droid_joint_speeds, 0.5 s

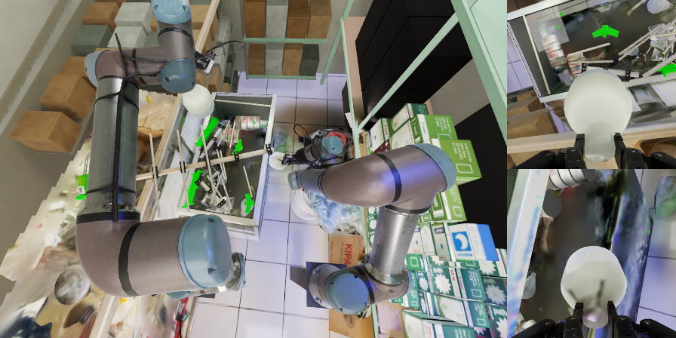R joints -72 -126 -121 -6 118 198, 540 -97 202, 10 53 -84, 12 -85 -52, 28. L joints -79 -97 -76 -81 101 -59, 613 287 656, 23 24 -94, -93 33 -15, 34. Camera 72 1 1226, 38 6 -92, 7 -100 -4

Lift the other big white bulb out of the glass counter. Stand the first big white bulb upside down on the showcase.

[0.08, 0.25, 0.54, -1.08, -0.18, 0.70, 1.00, 0.35, 0.06, 0.09, -0.12, -0.02, 0.16, 1.00]
